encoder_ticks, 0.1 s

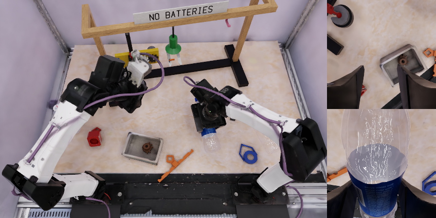R joints 39 89 68 -54 7 26, 232 -118 110, 25 8 -97, 22 -97 -2, 56. L joints -30 73 86 -61 6 12, 263 143 284, 52 -43 -74, -69 -72 -7, 49. Camera -157 16 960, 49 4 -87, 1 -100 -4
2496,3062,2824,1428,2123,2345,56,1702,2876,3024,1355,2114,2189,49

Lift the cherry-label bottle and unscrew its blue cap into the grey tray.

2540,2990,2771,1540,2158,2263,15,1637,2906,3055,1303,2076,2209,48
